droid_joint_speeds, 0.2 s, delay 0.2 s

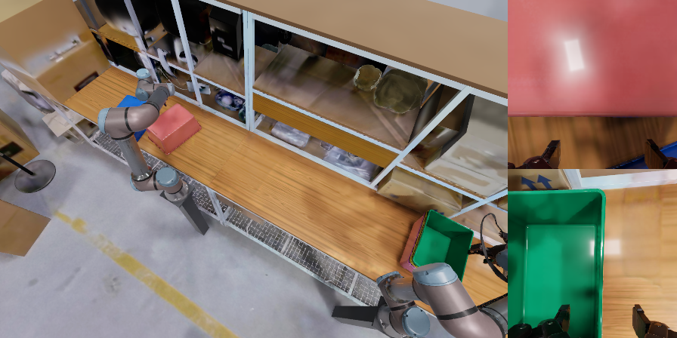R joints 47 -98 109 -100 -85 141, 412 -872 246, 3 7 -100, -5 -100 -8, 68. L joints 124 -74 97 -113 -90 -43, 404 1134 150, 0 0 -100, -98 21 0, 88. Camera -303 -58 1479, 41 25 -88, 51 -86 0

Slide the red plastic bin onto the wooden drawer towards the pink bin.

[0.00, 0.00, 0.00, 0.00, 0.00, 0.00, 0.21, -0.03, -0.03, 0.10, -0.07, 0.00, -0.03, 0.00]
